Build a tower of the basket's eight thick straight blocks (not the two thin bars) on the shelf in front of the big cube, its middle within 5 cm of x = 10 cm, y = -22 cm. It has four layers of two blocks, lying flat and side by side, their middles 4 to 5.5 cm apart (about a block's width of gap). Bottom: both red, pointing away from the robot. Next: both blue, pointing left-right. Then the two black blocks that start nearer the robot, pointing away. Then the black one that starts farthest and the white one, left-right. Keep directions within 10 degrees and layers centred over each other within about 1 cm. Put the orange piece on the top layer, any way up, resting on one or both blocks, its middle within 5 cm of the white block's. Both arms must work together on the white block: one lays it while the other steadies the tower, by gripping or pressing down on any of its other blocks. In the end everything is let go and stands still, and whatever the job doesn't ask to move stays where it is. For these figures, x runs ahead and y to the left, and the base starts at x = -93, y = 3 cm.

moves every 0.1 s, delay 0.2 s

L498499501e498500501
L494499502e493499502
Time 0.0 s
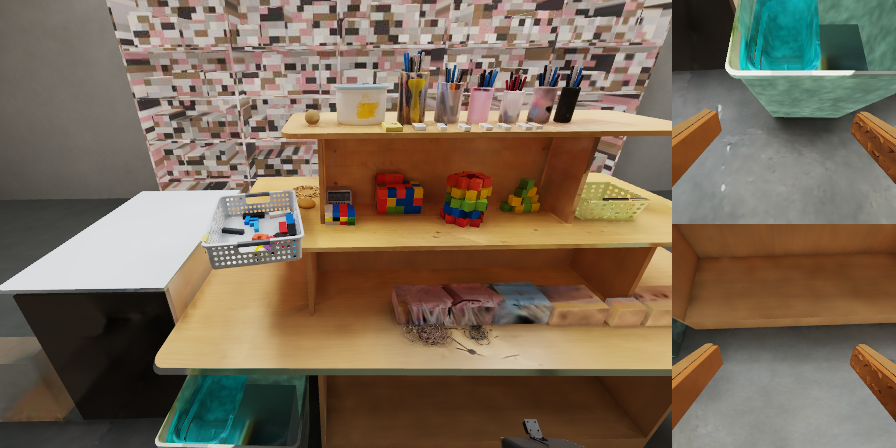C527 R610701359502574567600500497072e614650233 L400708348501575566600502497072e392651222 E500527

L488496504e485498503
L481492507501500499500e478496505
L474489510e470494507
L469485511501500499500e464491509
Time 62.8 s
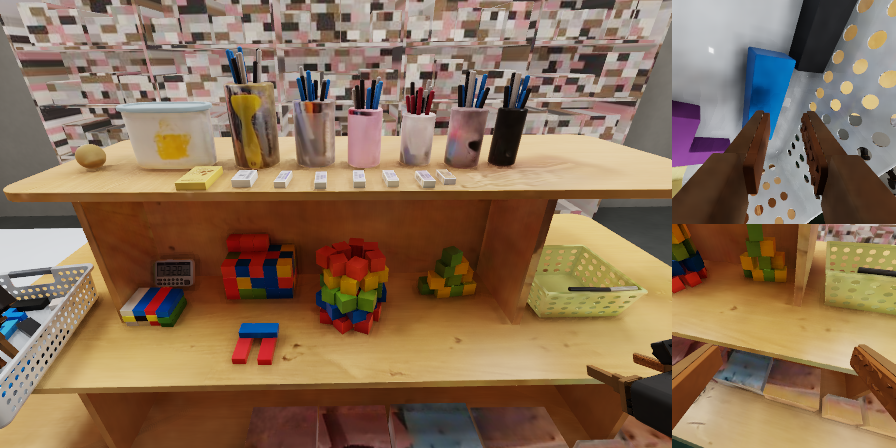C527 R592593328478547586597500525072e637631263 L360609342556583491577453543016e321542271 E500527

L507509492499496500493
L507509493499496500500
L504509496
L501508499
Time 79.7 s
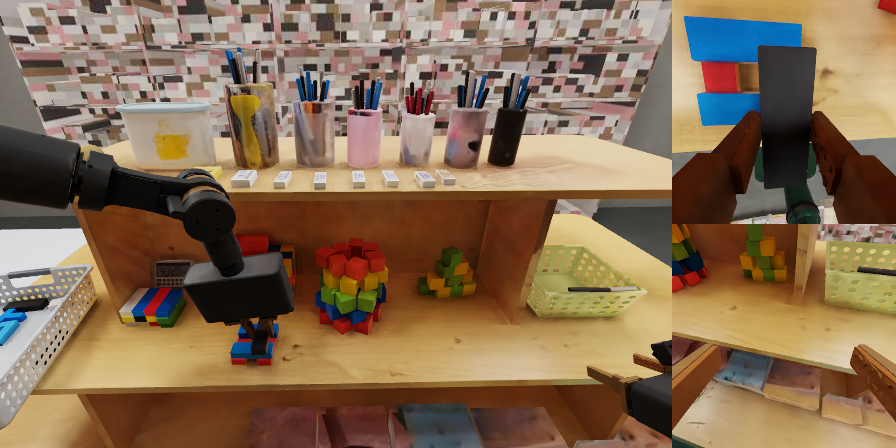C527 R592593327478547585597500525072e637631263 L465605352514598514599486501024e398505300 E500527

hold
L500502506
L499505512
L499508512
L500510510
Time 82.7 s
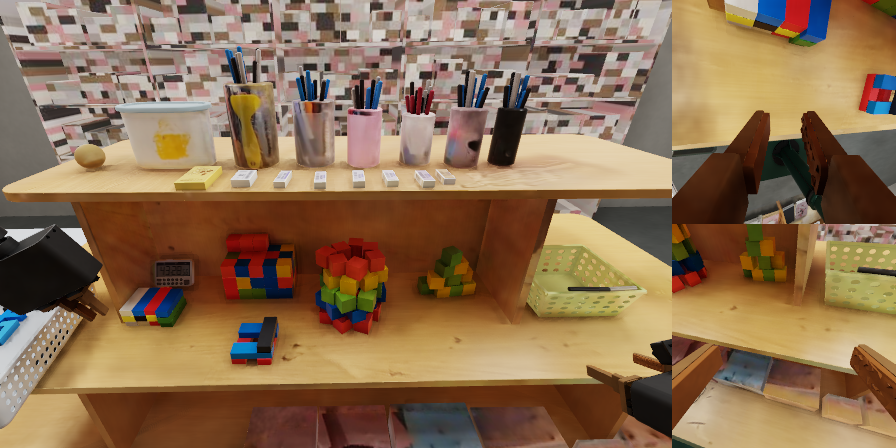C527 R592593328478547585597500525072e637631263 L390593352540589521590458510017e328524270 E500527

L440504502501496492500
L440510504502496492500
L467528509502497494500
L492544514501497496500
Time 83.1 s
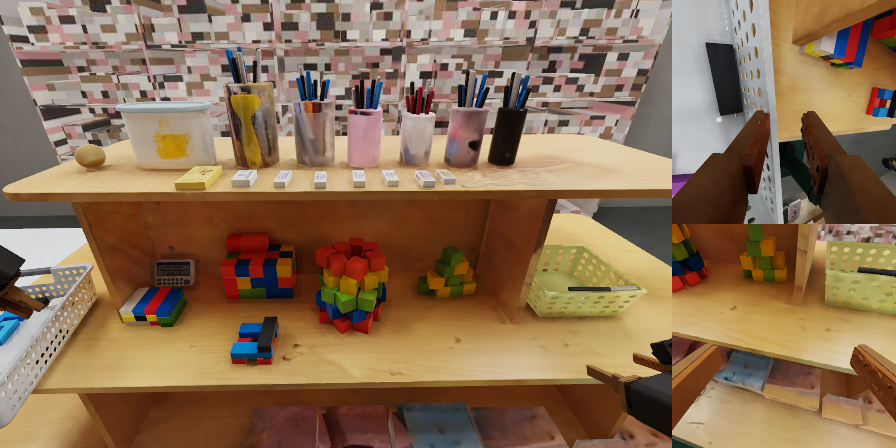C527 R592593328478547585597500525072e637631263 L366593353547585524585449513017e318534261 E500527

L503536510
L508523505
L506511503
L502503500
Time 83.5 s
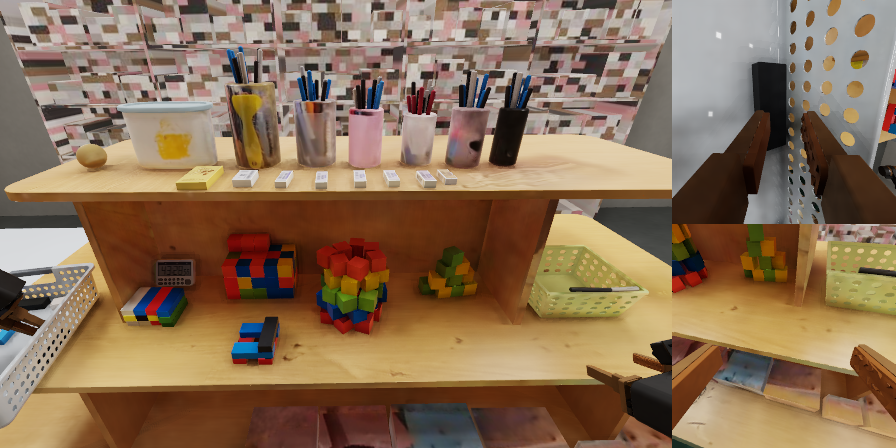C527 R592593328478547585597500525072e637631263 L362608358551582527582444515017e317540262 E500527

hold
hold
hold
L502505502500500500484
L505509503500499500484
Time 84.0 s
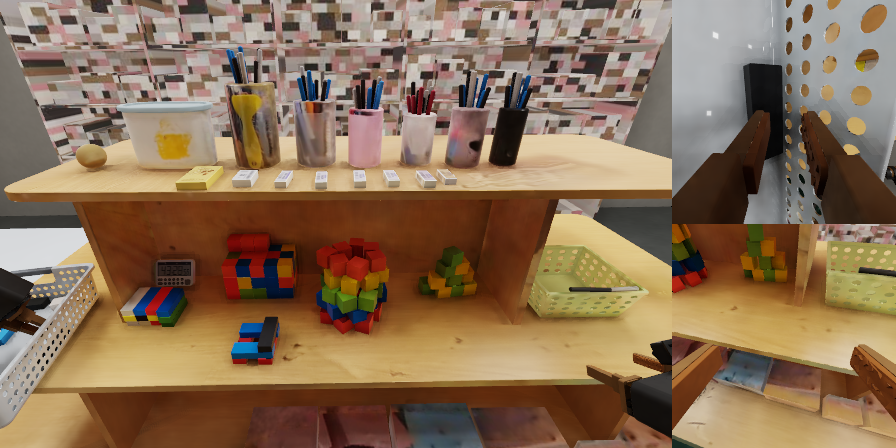C527 R592593328478547585597500525072e637631263 L363608358551582527582444515017e317540263 E500527

L506511503500498500493
L506511503
L503510501
L501508500
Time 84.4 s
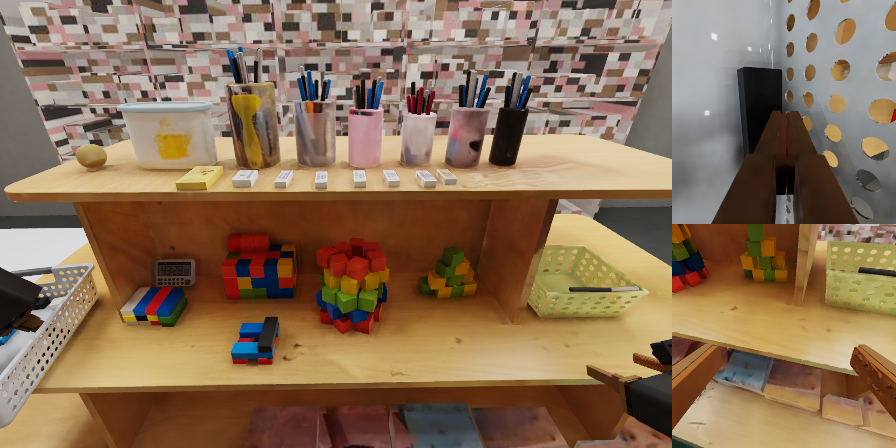C527 R592593328478547585597500525072e637631263 L365612359551581528581444516000e318541264 E500527

L500505500
L499502499
L495501498
L491501498
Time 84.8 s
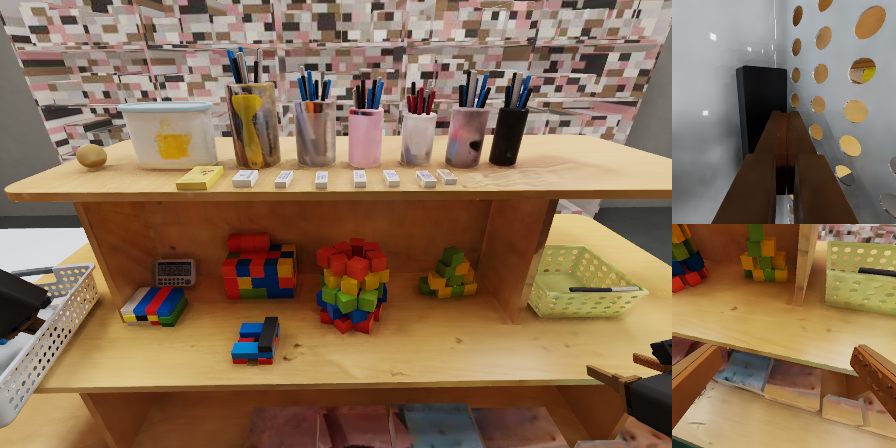C527 R592593328478547585597500525072e637631263 L366613360551581529581444516000e318541264 E500527

L485501497
L481501496
L480502495
L480502495
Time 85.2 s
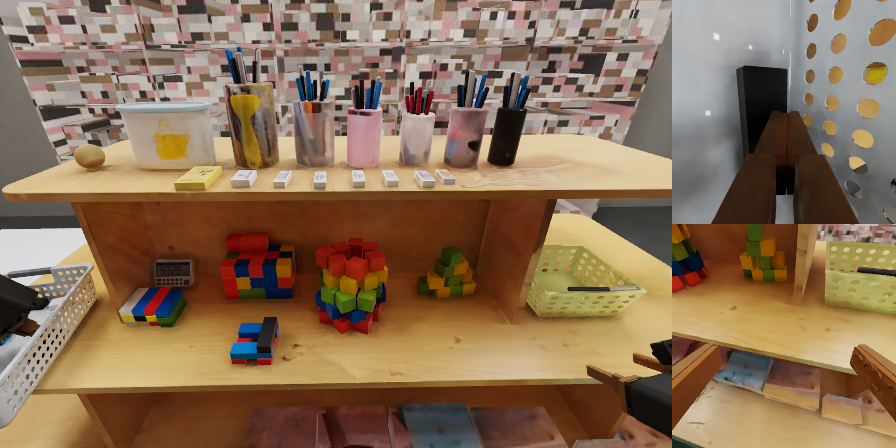C527 R592593328478547585597500525072e637631263 L360613358551581529581444516000e317543263 E500527

L481501496
L481501496
L484501496
L488501497
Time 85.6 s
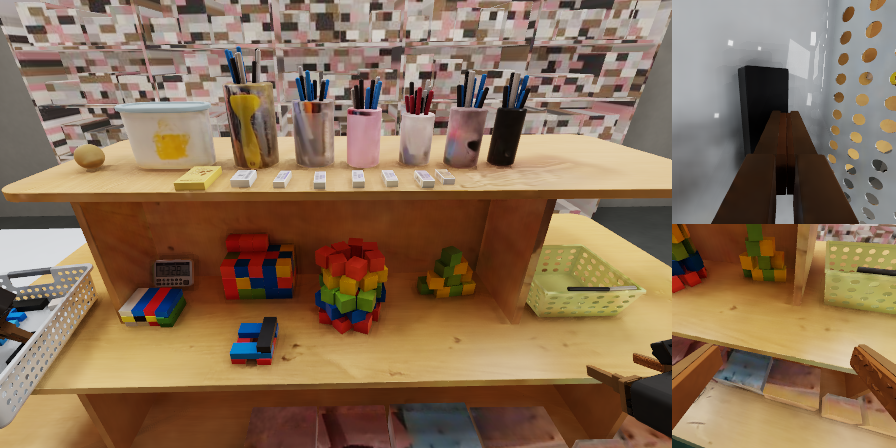C527 R592593328478547585597500525072e637631263 L353613357551581529581444516000e316544260 E500527

L494494498499499504500
L499486499499499509500
L501488497500499524536
L499494495499498537536
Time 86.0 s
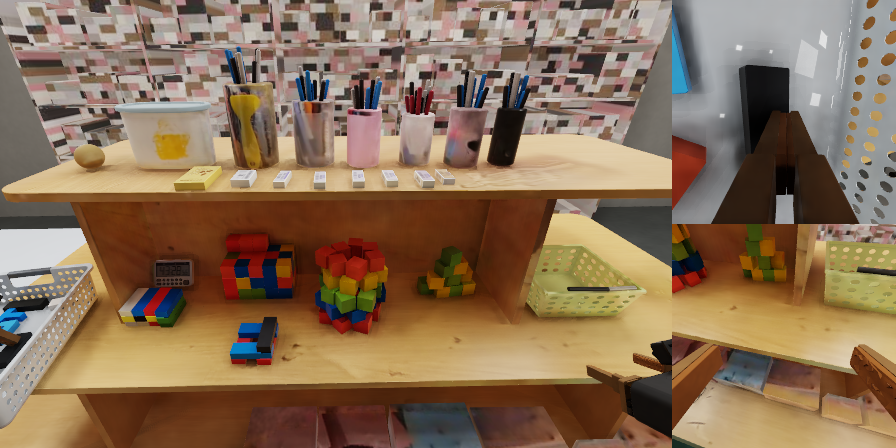C527 R592593328478547585597500525072e637631263 L348612355544585527585450518000e316543260 E500527

L501494496500499529529
L502496497500500520518
L501499499499500510507e507484507
Le503491502
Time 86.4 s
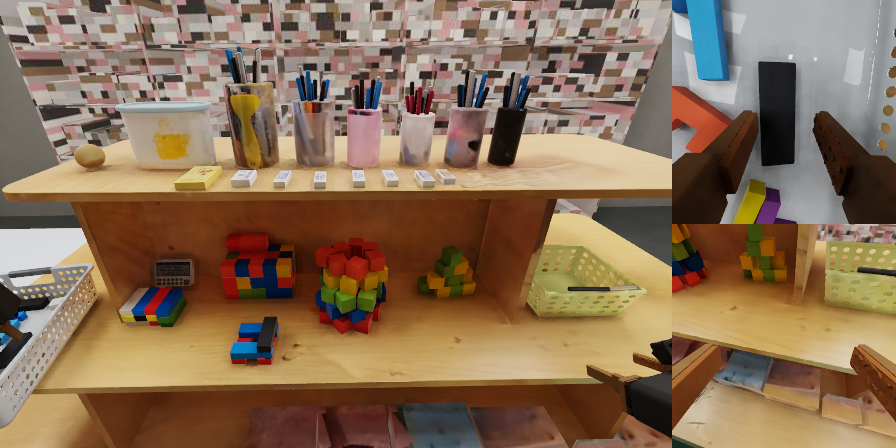C527 R592593328478547585597500525072e637631263 L347610354506596528597488521033e318536261 E500527

hold
hold
hold
L499505499
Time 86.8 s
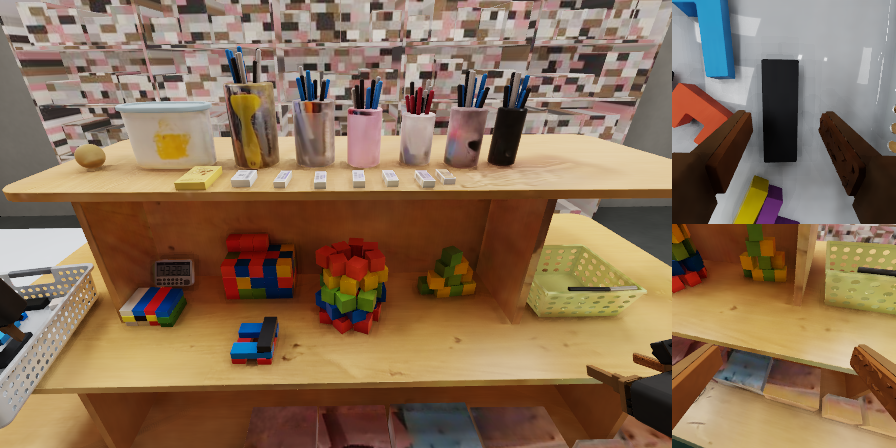C527 R592593328478547585597500525072e637631263 L348610354501596527598494520036e319534262 E500527

L498510498
L498513498
L499514498
L499513499
L500511500
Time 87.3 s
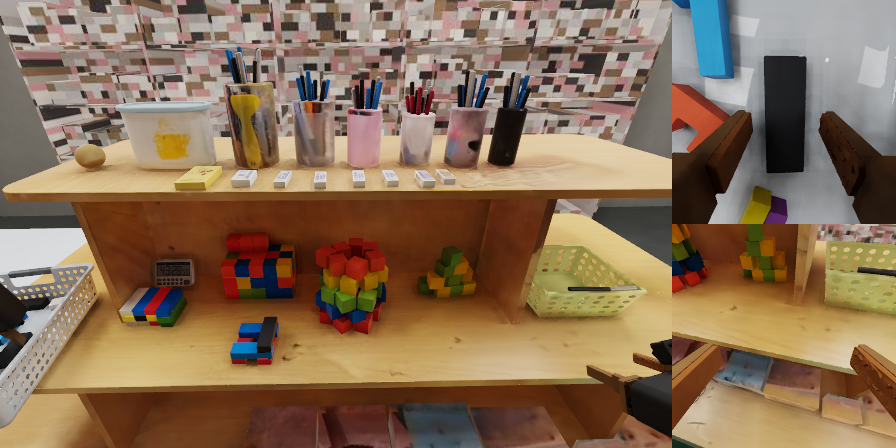C527 R592593328478547585597500525072e637631263 L347614354501596528598494520036e318535262 E500527

L500506499500500500495
L500502499500500500495
L500500500500499500491
L500500500500499500491
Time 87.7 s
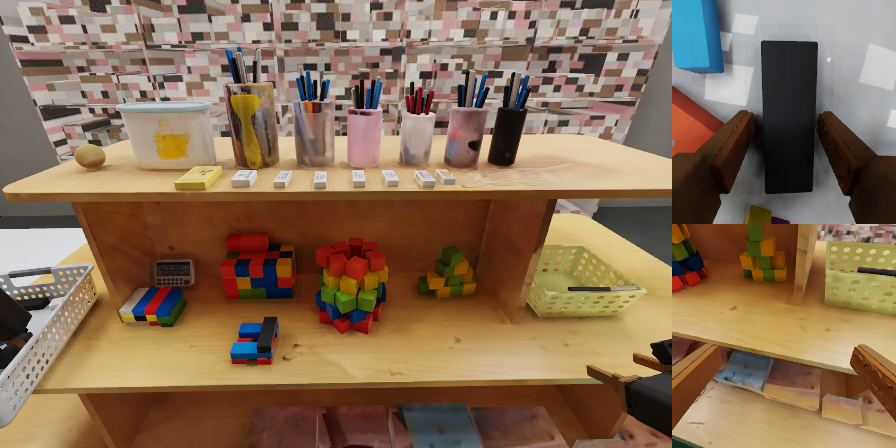C527 R592593328478547585597500525072e637631263 L347617353501596528598494520032e318537262 E500527

L500500500500500500491
L500500500500500500491
L500500500500500500492
L500500500500500500495
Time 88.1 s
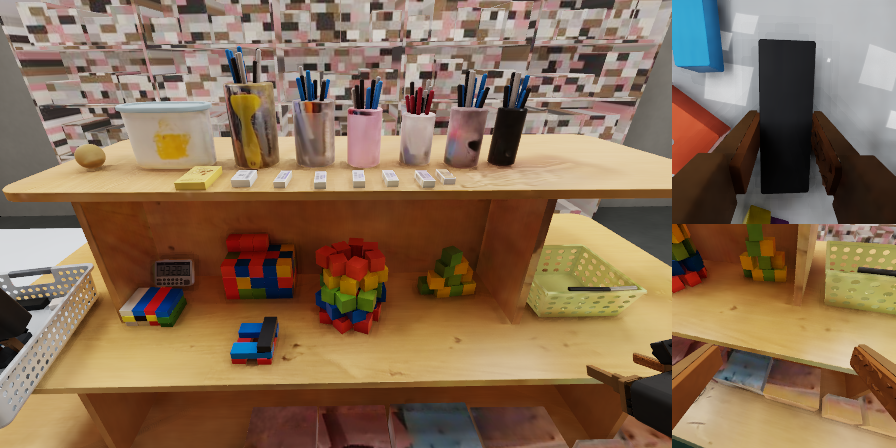C527 R592593328478547585597500525072e637631263 L347617353500596528598493521024e318537262 E500527

L500501500500500500495
L500490500500500500506
L500480500
L503464500
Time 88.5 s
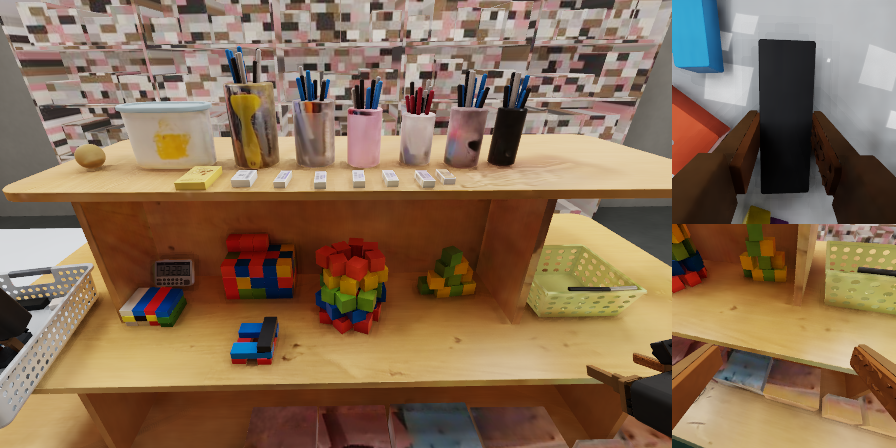C527 R592593328478547585597500525072e637631263 L347617353501596527598494521024e318535262 E500527

L505451501
L507460502
L509474502
L505487501
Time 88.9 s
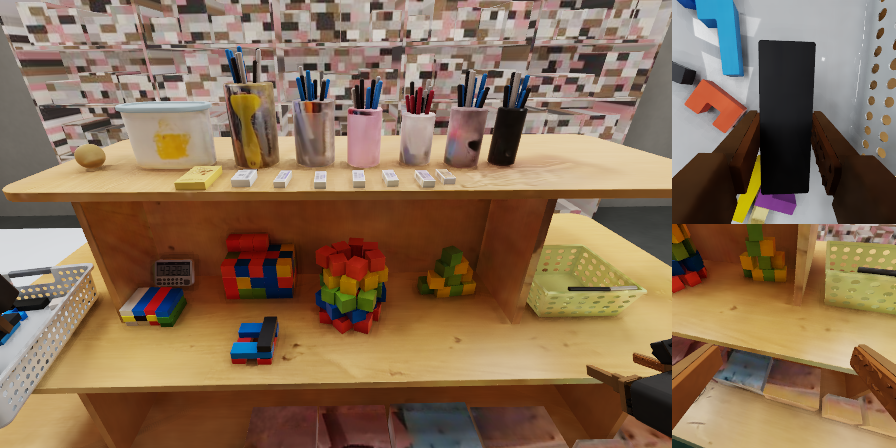C527 R592593328478547585597500525072e637631263 L349602353501596527598493521024e320530262 E500527

L501497500
hold
hold
L509499500
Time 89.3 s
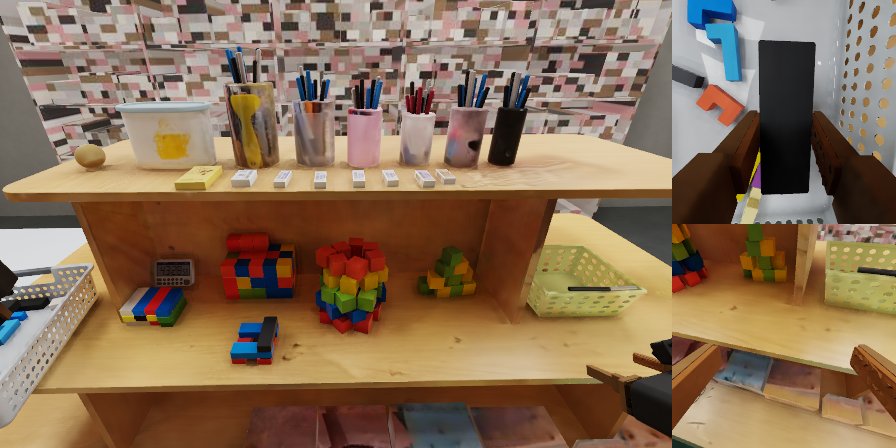C527 R592593328478547585597500525072e637631263 L351597353500596528598494520024e322526262 E500527

L518498500500501500500
L535496500500503500500
L550495500500503500500
L557496500500504501500
L560498499500504501500
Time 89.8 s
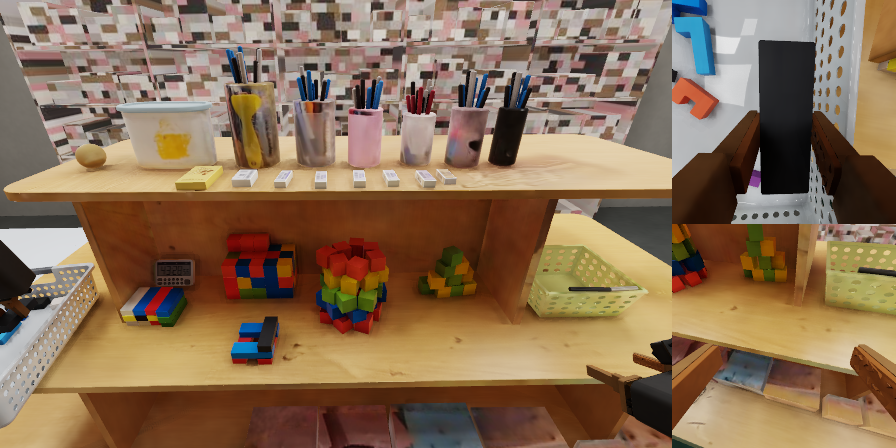C527 R592593328478547585597500525072e637631263 L365595353502596528598493518024e327520266 E500527

L561501498500504500500
L561503498500505500500
L561505497499505501500e542473524
L561508496499504501500e547474524
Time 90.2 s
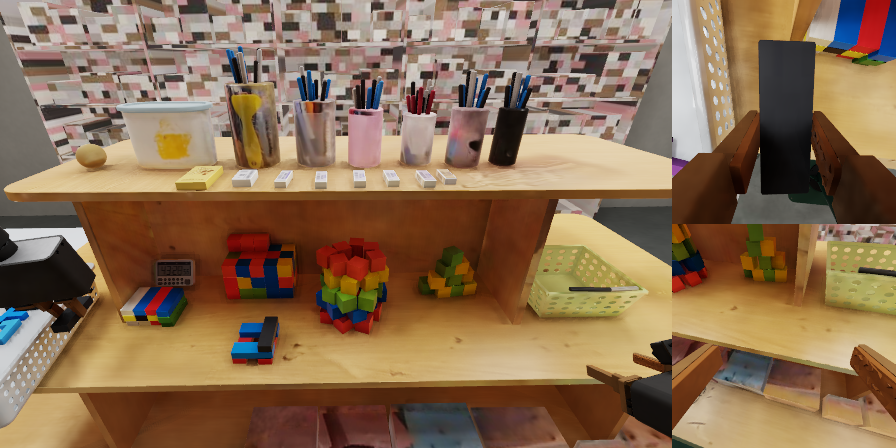C527 R592593328478547585597500525072e637631263 L388594352503596529599492513024e338511274 E500527

L560508496500504501500
L561508496500504501500
L562508497500504501500
L561509497500505501500
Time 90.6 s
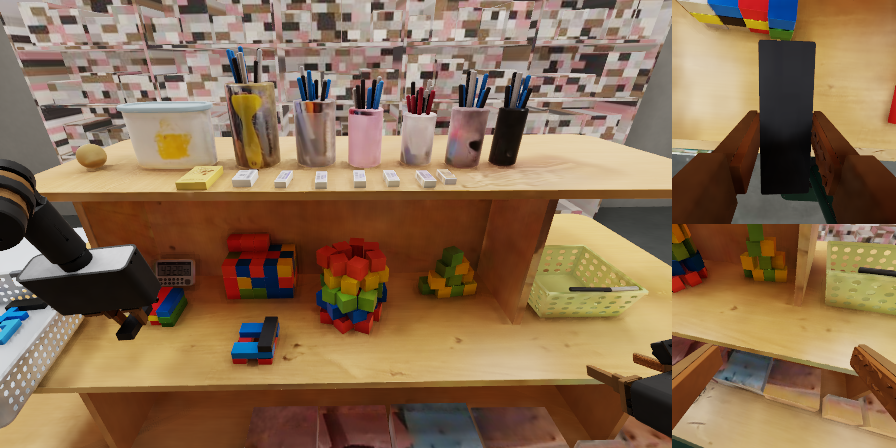C527 R592593328478547585597500525072e637631263 L415597350505596528599493508024e357502283 E500527

L556513500500504501500
L552515503500503501500
L535515505
L519514507
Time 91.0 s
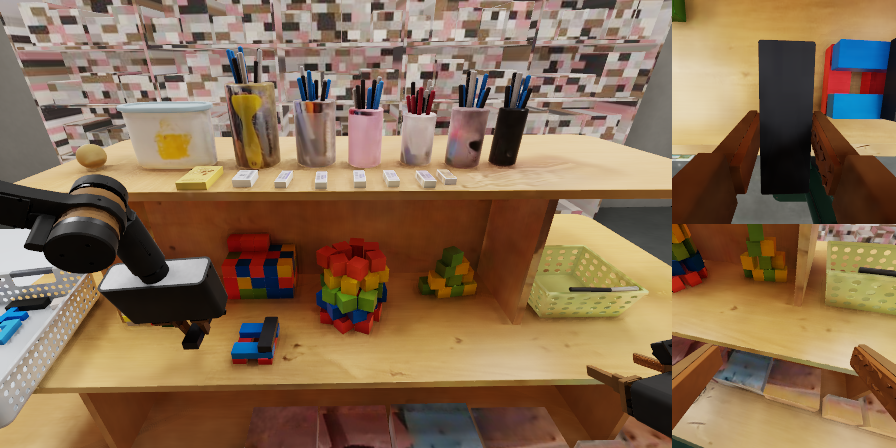C527 R592593328478547585597500525072e637631263 L443602350506596528600494502024e378500292 E500527

L507508504
L501503500
hold
hold
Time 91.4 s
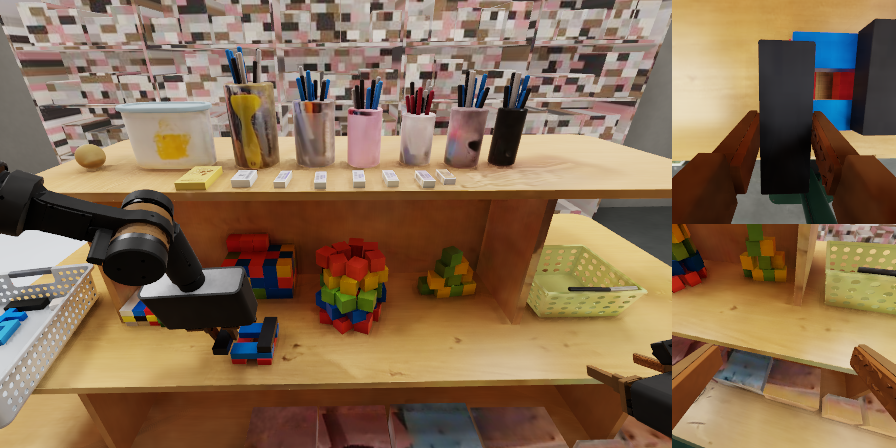C527 R592593328478547585597500525072e637631263 L449606351506596528600494501024e386501296 E500527

L505502506
L509504512
L510507512
L510508512
L506510506
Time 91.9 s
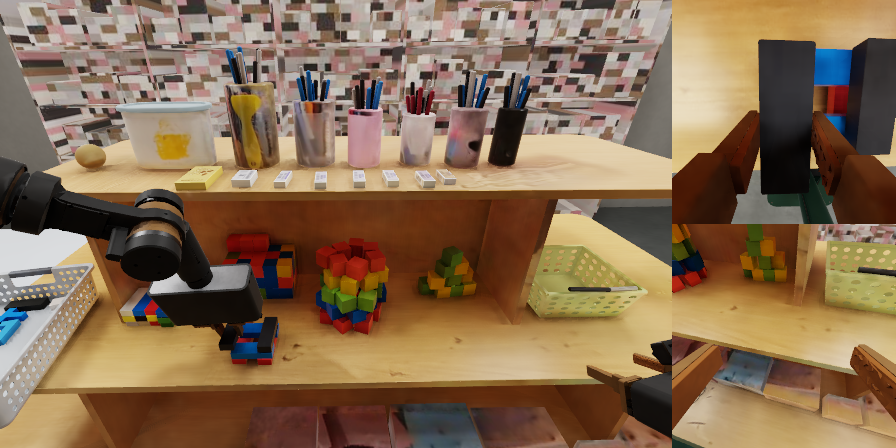C527 R592593328478547585597500525072e637631263 L451607355506596528600494501024e389503298 E500527

L502511501
L500506500500501500514
L500502500500501500513
L500500500500500500507
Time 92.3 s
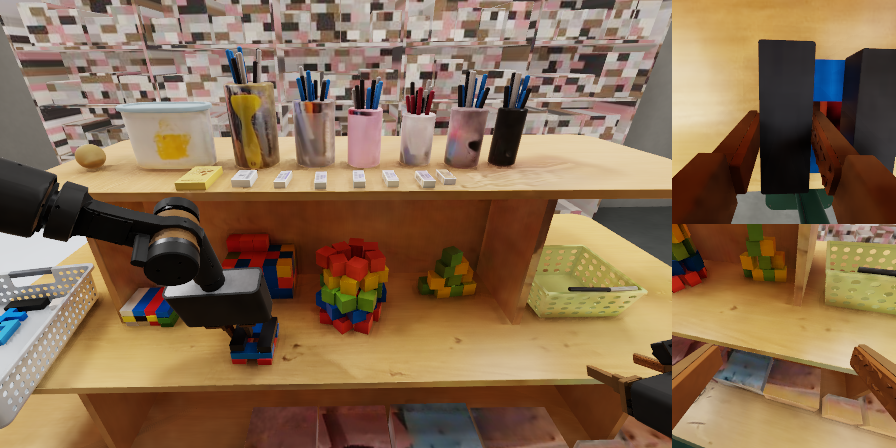C527 R592593328478547585597500525072e637631263 L453610357506596528600493501026e392506300 E500527

hold
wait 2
L499490500
L498480500
L476478501503508502495
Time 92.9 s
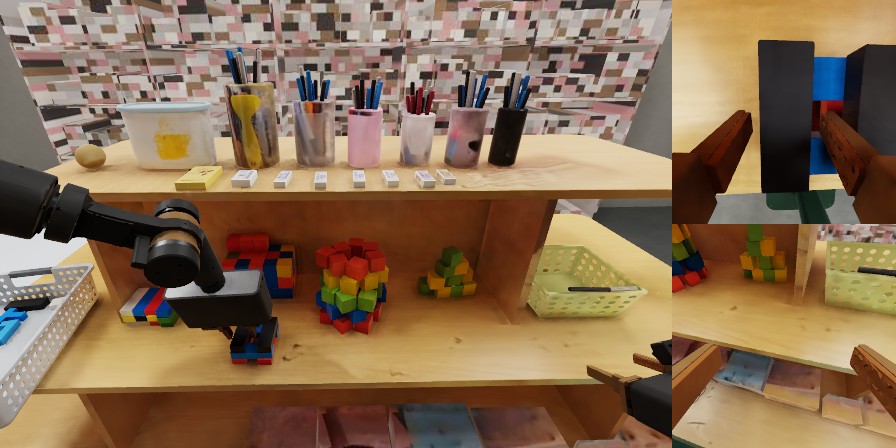C527 R592593328478547585597500525072e637631263 L452610356505596527600494501036e389505299 E500527

L454479501505514505495
L441484501506515506491
L437488501507518506491
L435489500506518506491
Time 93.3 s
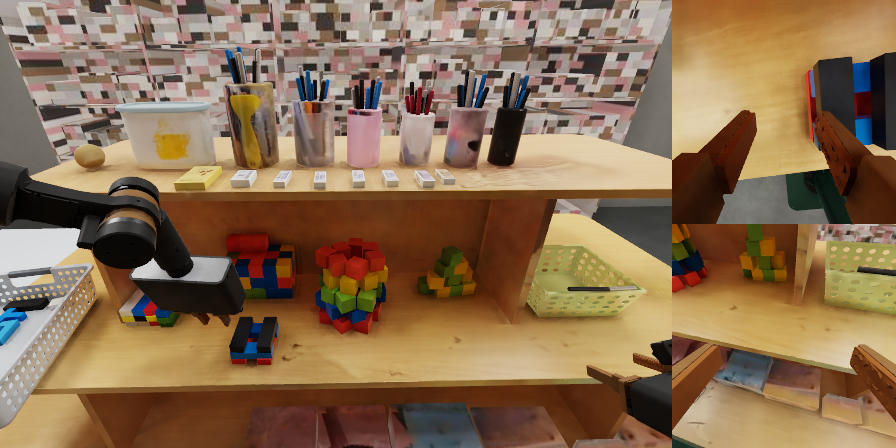C527 R592593328478547585597500525072e637631263 L440602357505595532599500485029e377503295 E500527

L435489500506517506493
L435489501507517506500
L436490501507517505500e443521462
L436490501507517505500e446527459
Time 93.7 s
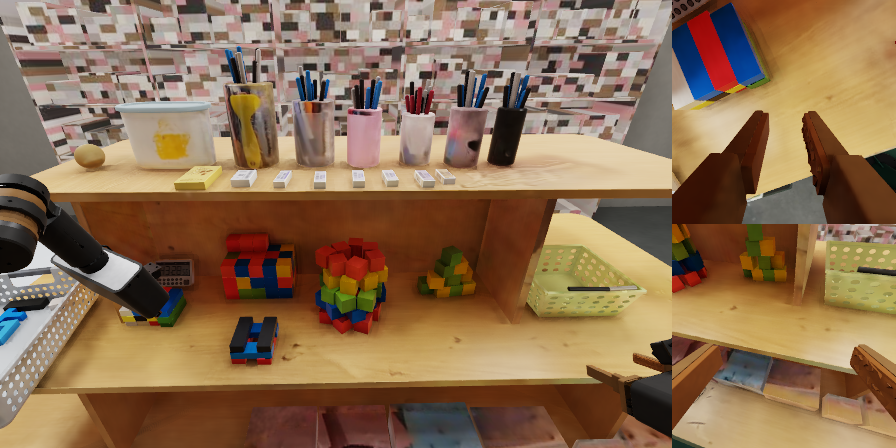C527 R592593328478547585597500525072e637631263 L408597359506591541588515454017e348509281 E500527

L436489502507518506500
L437493507508518504500
L436496512508518503500
L438500517508518503500
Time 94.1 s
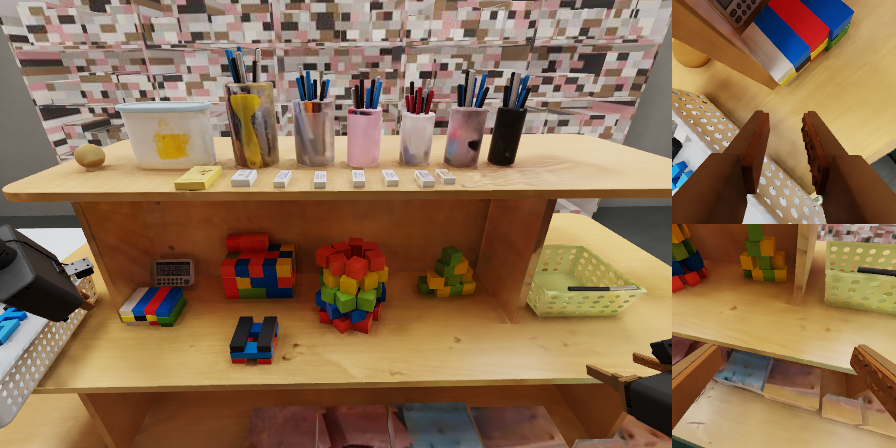C527 R592593328478547585597500525072e637631263 L384593360510588547571526435017e328520268 E500527

L440502522509518502500
L444510528509518501500
L448515533509517501500
L468529535506511501500
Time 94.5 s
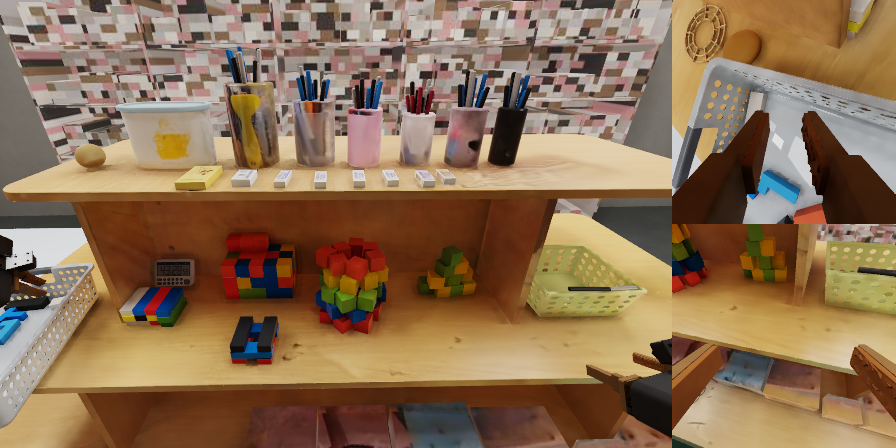C527 R592593328477547585597500525072e637631263 L354593371524580555545541421017e317537260 E500527

L488541538503507500500
L499536526500504501500e515497533
L505526515
L504511507
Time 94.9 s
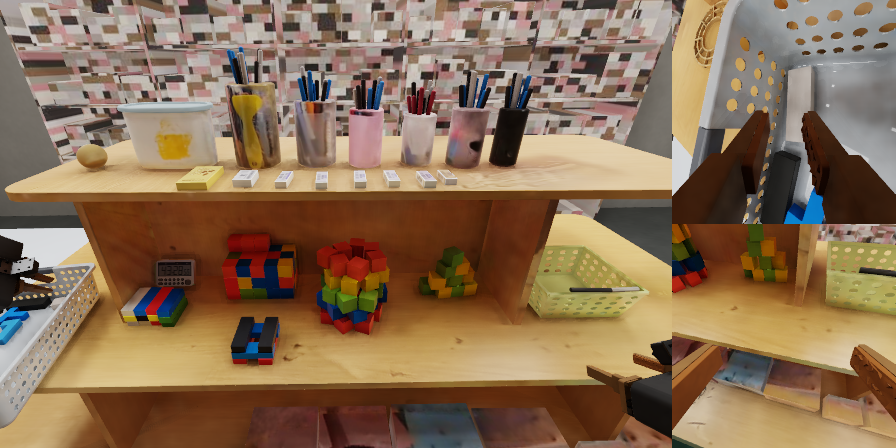C527 R592593327478547586597500525072e637631263 L347607386531577556534546418017e320538268 E500527

L501504501
hold
hold
L502504503500500500483
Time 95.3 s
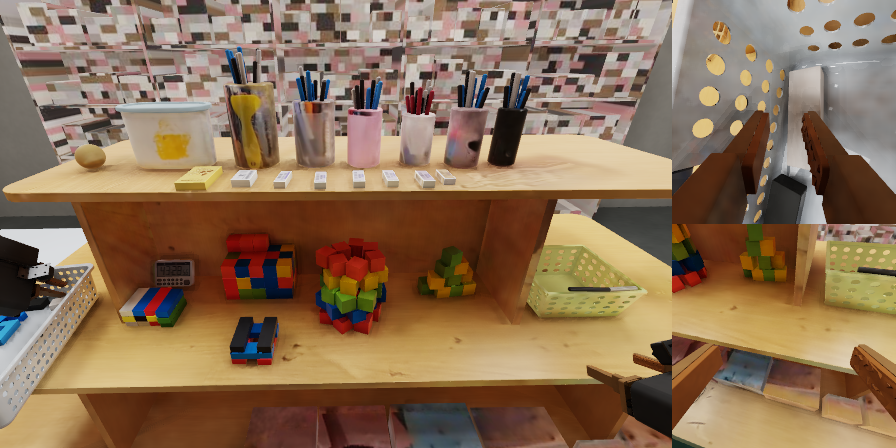C527 R592593328478547585597500525072e637631263 L348609388531577556534547418017e322538272 E500527

L504508505500500500483
L504510505500501500493
L504510505
L502509503
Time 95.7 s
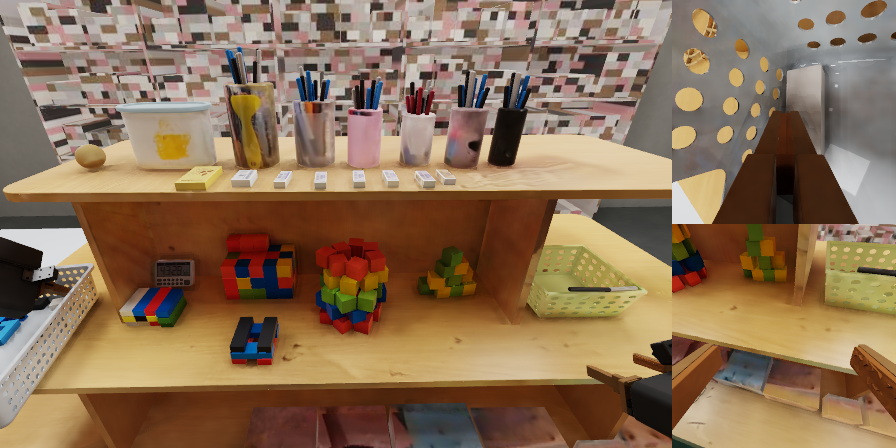C527 R592593328478547585597500525072e637631263 L349611389531577556533547418000e323539273 E500527

L500507500
L500504499
L499502499
L499502494
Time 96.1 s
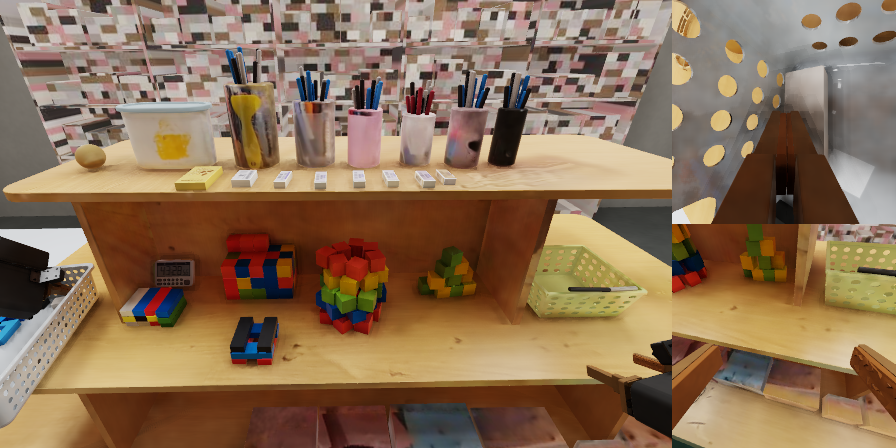C527 R592593328478547585597500525072e637631263 L350613391531576557534548419000e323539274 E500527

L499502489
L499501484
L499501480
L498501479
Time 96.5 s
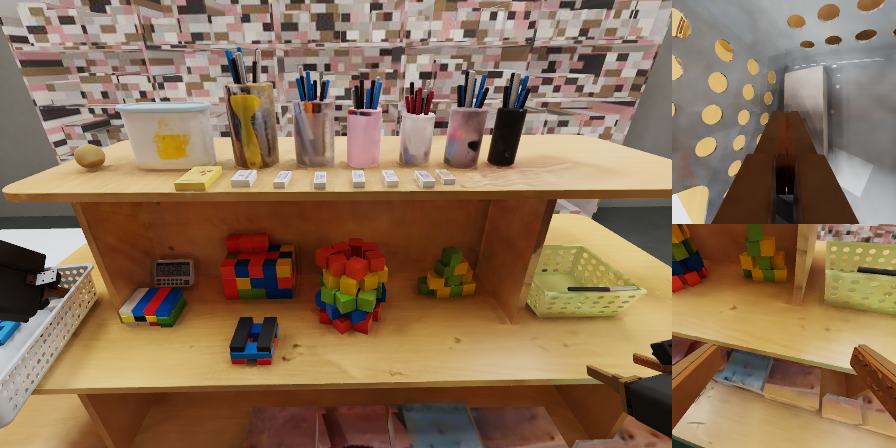C527 R592593328478547585597500525072e637631263 L349613387531576557533548419000e321540271 E500527

L498501479
L498501483
L498501487
L499494493497499500500
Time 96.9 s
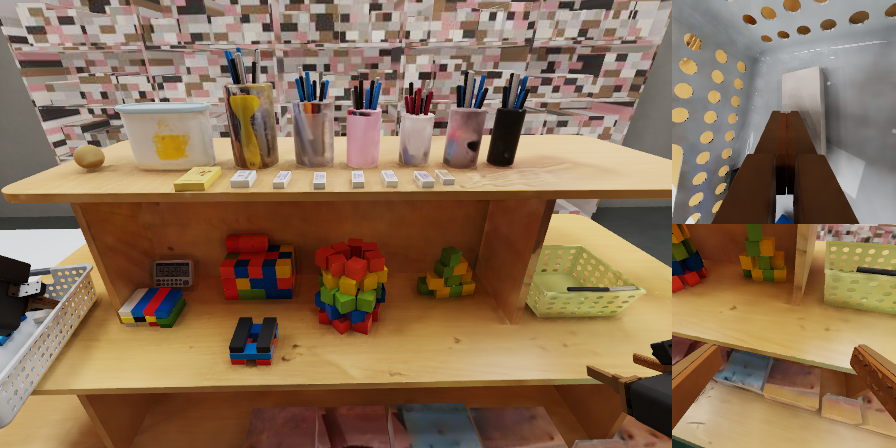C527 R592593328478547585597500525072e637631263 L349613379531576558533548419000e317542264 E500527

L500487498494498501500
L500489498482497504536
L499494496470495506536
L499496500476496506529
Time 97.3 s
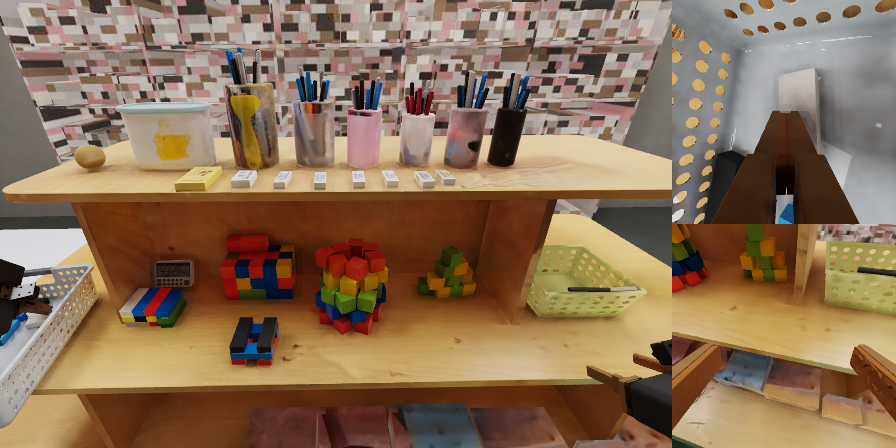C527 R592593328477547585597500525072e637631263 L348612375529582549535539415004e319539265 E500527

L502497502485498504518
L500500500493499502506
hold
hold
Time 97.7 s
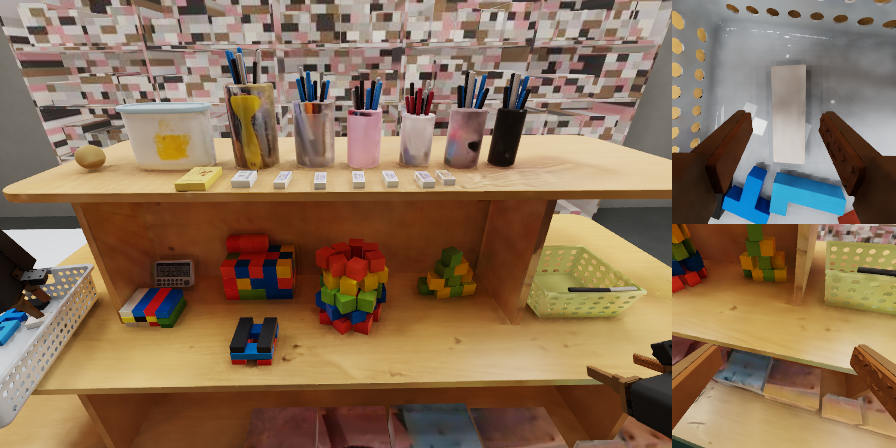C527 R592593328478547586597500525072e637631263 L348609375521595523537514408036e334527282 E500527

hold
L499505500500498500500
L499509499
L499512499499498500500
L499513499
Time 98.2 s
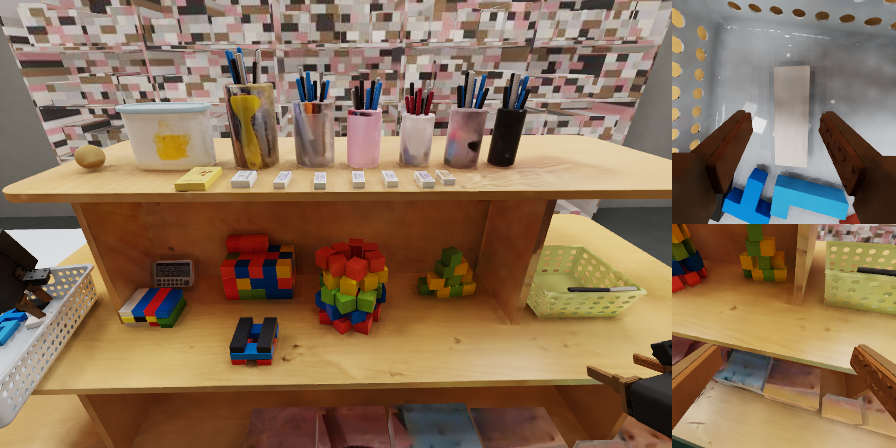C527 R592593328478547585597500525072e637631263 L348611375520595523539514409036e334527283 E500527

L500512499
L500511499
L500506499500500500495
L500502500500500500495
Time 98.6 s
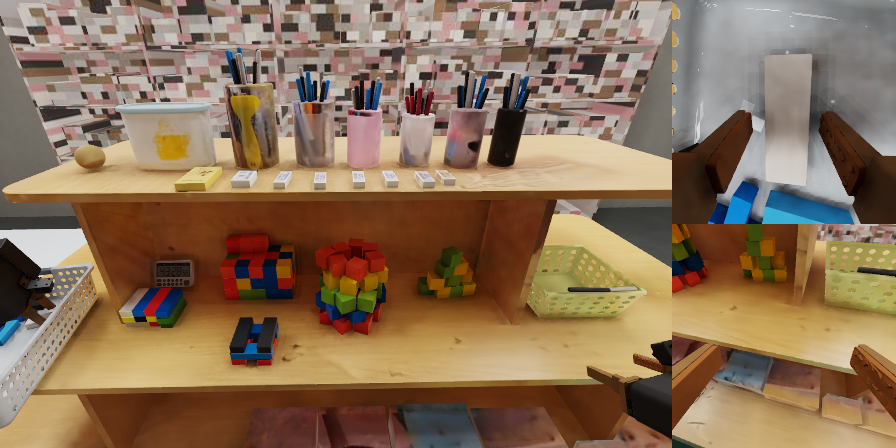C527 R592593328478547585597500525072e637631263 L348615375520595523540514409036e334528284 E500527

L499500500500499500491
L499500499500499500491
L500500500500500500491
L500501500500500500491
